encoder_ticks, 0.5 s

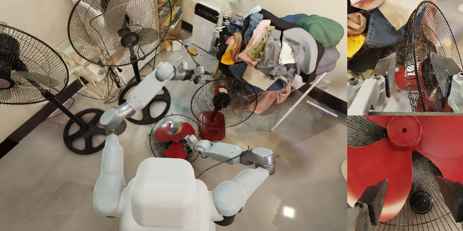R joints -7 43 -77 95 74 -23 16, 423 -111 131, 33 32 -89, 71 -70 1, 60. L joints -18 -79 37 -55 -43 21 46, 673 -217 643, 22 -89 -39, -97 -15 -21, 41. Camera -2 -15 1505, 44 0 -90, 4 -100 1
1972,2541,1174,3128,2885,1791,2226,60,1838,1147,2465,1420,1560,2291,2574,41

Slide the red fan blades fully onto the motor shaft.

2018,2643,1169,3023,2844,1763,2125,80,1838,1147,2465,1420,1560,2291,2574,41
